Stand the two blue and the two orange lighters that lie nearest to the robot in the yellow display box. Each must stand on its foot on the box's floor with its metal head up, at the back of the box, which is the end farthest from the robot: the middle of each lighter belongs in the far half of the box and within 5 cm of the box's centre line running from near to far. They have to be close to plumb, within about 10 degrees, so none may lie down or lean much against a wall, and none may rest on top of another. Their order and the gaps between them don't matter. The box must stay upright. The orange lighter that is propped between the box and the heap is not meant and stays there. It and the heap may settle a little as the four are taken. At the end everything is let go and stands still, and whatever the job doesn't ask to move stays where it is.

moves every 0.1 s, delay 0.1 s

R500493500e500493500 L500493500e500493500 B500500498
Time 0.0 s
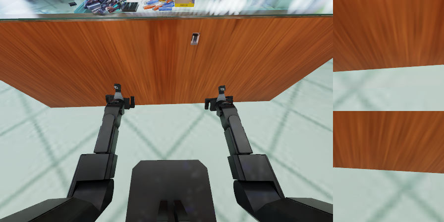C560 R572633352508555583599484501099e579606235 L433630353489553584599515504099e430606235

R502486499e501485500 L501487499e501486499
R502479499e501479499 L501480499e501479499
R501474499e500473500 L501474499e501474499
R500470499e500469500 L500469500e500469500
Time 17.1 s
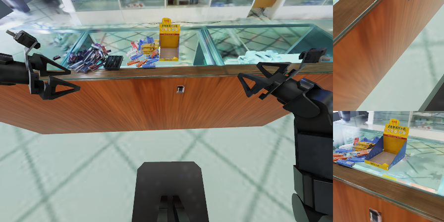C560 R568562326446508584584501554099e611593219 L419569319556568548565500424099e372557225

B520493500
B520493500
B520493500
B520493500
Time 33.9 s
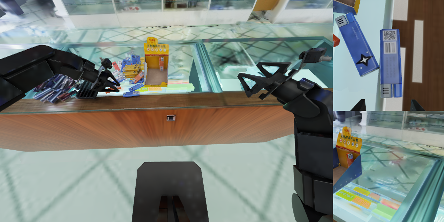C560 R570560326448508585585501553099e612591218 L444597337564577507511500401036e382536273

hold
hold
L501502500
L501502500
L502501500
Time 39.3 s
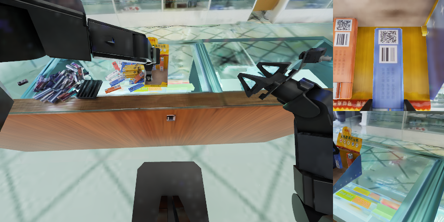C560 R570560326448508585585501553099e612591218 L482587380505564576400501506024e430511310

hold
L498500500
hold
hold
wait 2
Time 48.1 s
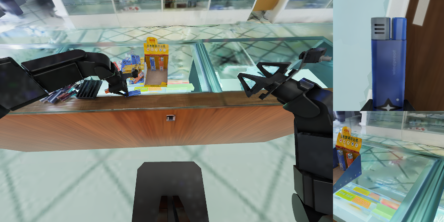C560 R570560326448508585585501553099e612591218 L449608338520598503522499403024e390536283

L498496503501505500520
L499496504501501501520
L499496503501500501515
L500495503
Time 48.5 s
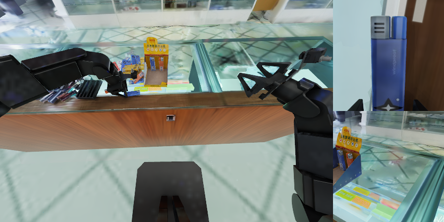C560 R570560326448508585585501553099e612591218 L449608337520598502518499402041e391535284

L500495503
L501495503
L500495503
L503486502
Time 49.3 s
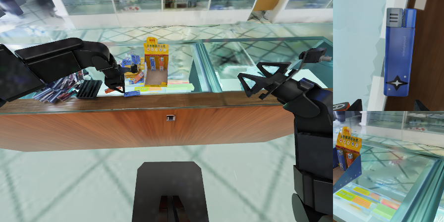C560 R570560326447508585585500553099e612591218 L448599340506600501522500402042e394530288

L539481500495505526500
L529499499495503522500e557460539
L515508501496502521500e556462532
L500514501497500513500
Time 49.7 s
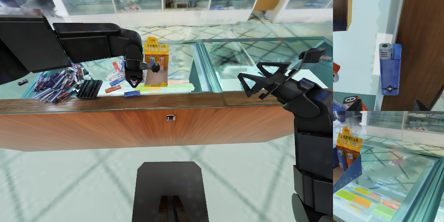C560 R570560326448508585585501553099e612591218 L463594341469595495517501401042e414518304

L496516500499499504500
L494511499e503497501
L493508497e503496501
L494502498
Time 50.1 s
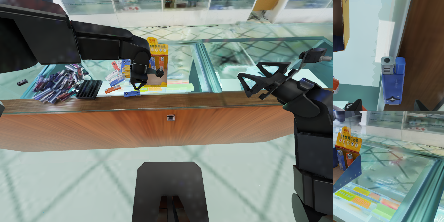C560 R570560326448508585585500553099e612591218 L462599340465594494516500401042e420515307

L500496501
L500497500
hold
hold
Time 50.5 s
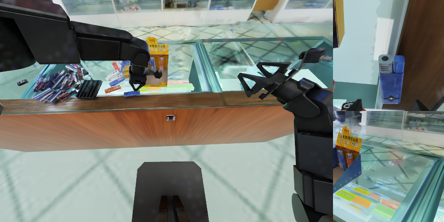C560 R570560326448508585585500553099e612591218 L462598341465594494517500401042e421515307

hold
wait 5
L498507499
L496516498
L493523497e508502504
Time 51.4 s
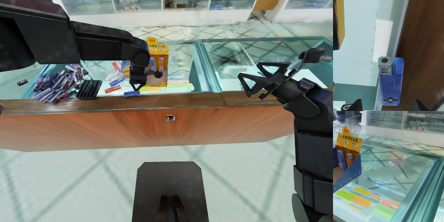C560 R570560326448508585585500553099e612591218 L463599341467594495517501402042e421515307

L492529494e511503504
L490521495498500504500
L498511498
L500507499
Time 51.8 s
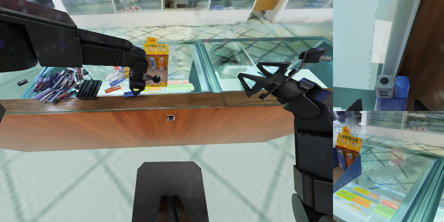C560 R570560326448508585585500553099e612591218 L460606341467594494519501402042e423516308

L499506497
L499506496
L499506495
L500506495
L499506495
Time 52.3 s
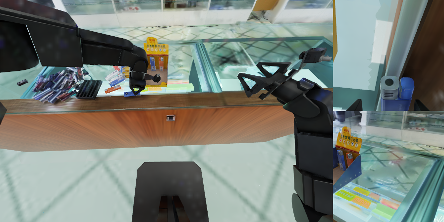C560 R570560326448508585585500553099e612591218 L460606341467594494520501402042e423516308

L500505496
L500502498
hold
hold
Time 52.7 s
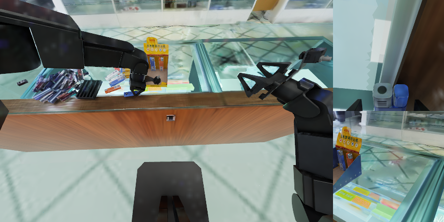C560 R570560326448508585585500553099e612591218 L460608340466594493519500402042e423517308

hold
L500499500500501500472
L500499499500501500472
L500499500500500500484
L500499500500500500491
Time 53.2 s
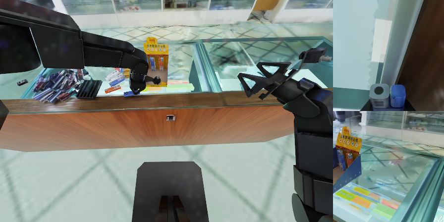C560 R570560326448508585585500553099e612591218 L460608340466594494519500402024e423517308

L500499500500500500491
L500499500500500500491
L500490499
L501481498
L508463498504497495490
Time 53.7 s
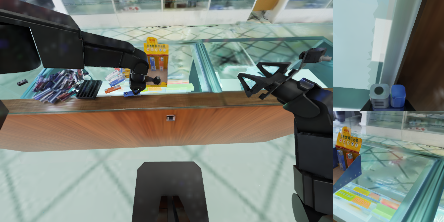C560 R570560326448508585585500553099e612591218 L460607339465594493518500402024e423515308

L515447501509494491490
L520446503515489484490e474463485
L526455503520486479490e473472483
L525467500521485479490
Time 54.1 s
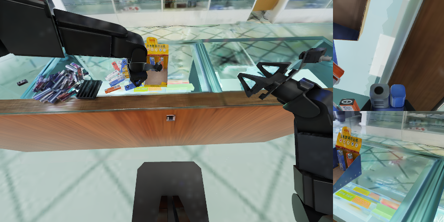C560 R570560326448508585585500553099e612591218 L466592341479598505533512407024e417507305

L525475502521485478490
L524481503521485477490
L524487503521485477490
L522492504520485477490
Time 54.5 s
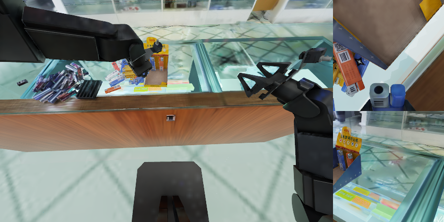C560 R570560326448508585585500553099e612591218 L475583346504593538562527426024e409509300

L523492507521485478490
L520494510520484478490
L522496512520485477490e508553501
L524499517521484477490e516562501
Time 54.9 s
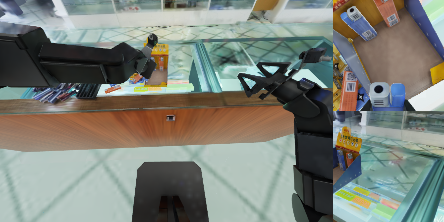C560 R570560326448508585585500553099e612591218 L482581353516570569586525455024e408524300

L523503519519484477490
L519506528517485480490
L511507536516484482490
L503513537509488489490
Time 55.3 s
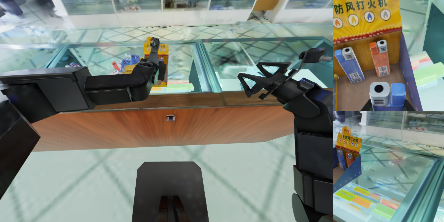C560 R570560326448508585585500553099e612591218 L493582363518537591598503480024e417550299

L498521533502493496490
L492515527500495500490
L490510520499496500490
L495504510e502505497
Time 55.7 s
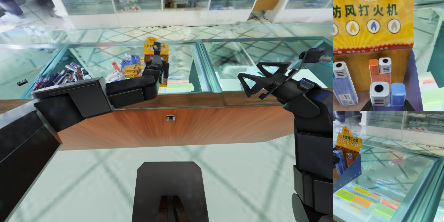C560 R570560326448508585585500553099e612591218 L494588372515534593599501484024e422559298

L495502505e501505497
L497499503
L497497503
L497496503
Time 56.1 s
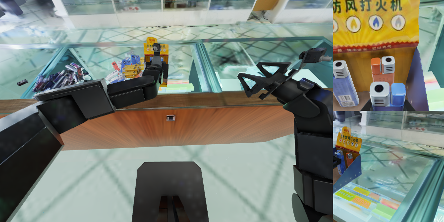C560 R570560326448508585585500553099e612591218 L493589372514534593599501485024e423560297

L497496503
L498497503
L498498502
L499497501
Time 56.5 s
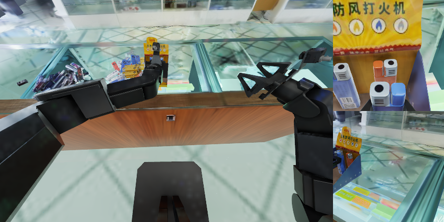C560 R570560326448508585585500553099e612591218 L493589373513534593599500486024e423560297

L500498500
L500498500
L500498500
L500498500
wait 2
L500504503500499500490
L500509506500498500490
L499513508
L499517506
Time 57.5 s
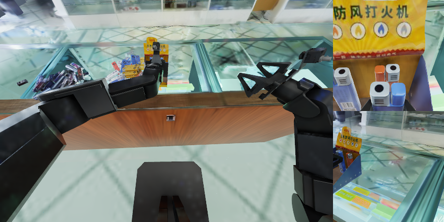C560 R570560326448508585585500553099e612591218 L493590375513533594599500487024e424561297

L497514504
L497510502
L499505500499499499520
L500504499499499499520
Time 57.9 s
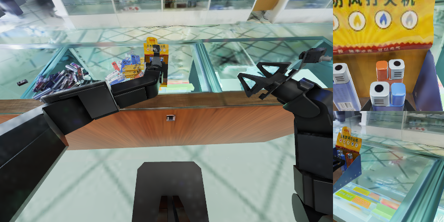C560 R570560326448508585585500553099e612591218 L492593377512533594599501487025e425562297

L501504499499499500515
L501505498
L500505498
L500504498
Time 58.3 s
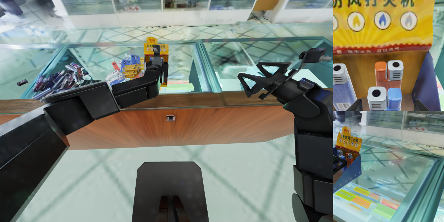C560 R570560326448508585585500553099e612591218 L492593377511533594599500488042e425563297

L500503499
L499499497
L500498493
L500495486
